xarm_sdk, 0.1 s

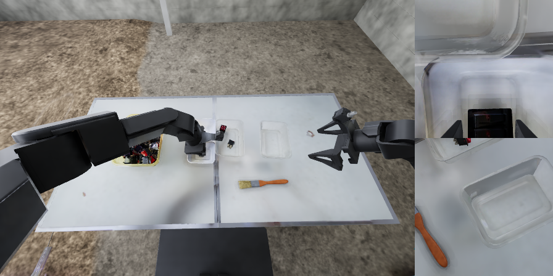R 455 -299 195, 34 54 -77, 85 -53 -1, 99. L 505 51 45, -1 -29 -96, -100 4 0, 35. Base. Camera 220 27 640, 49 1 -87, 0 -100 -1
right.set_servo_cartesian([454.9, -299.3, 194.7, -179.6, -39.9, 57.6])
right.set_gripper_position(842)
left.set_servo_cartesian([504.9, 51.4, 45.2, 179.9, -16.7, -92.1])
left.set_gripper_position(299)
base.move(0.0, 0.0, 0.0)

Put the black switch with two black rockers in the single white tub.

right.set_servo_cartesian([454.8, -299.2, 194.7, -179.5, -39.8, 57.7])
right.set_gripper_position(841)
left.set_servo_cartesian([504.3, 51.5, 44.6, 179.9, -16.7, -92.1])
left.set_gripper_position(387)
